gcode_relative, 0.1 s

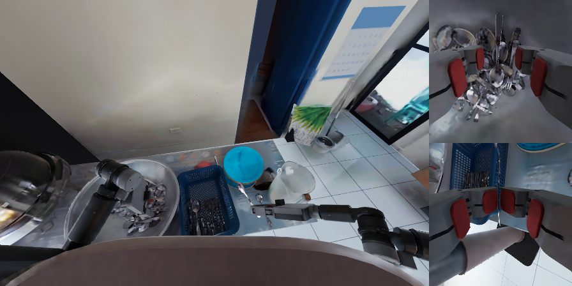R 285 -184 166, 23 65 -72, 26 -76 -60, 6. L 307 341 115, 0 0 -100, -99 -15 0, 61. Base. Head 0 50. Camera 78 0 933, 63 0 -77, 0 -100 0

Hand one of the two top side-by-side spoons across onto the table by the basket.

T1 G91 G1 X-0.7 Y0.5 Z-5.6 A-0.1 B-0.2 C0.1 S5.6
T2 G91 G1 X0.0 Y0.0 Z0.0 A0.0 B0.0 C0.0 S62.2
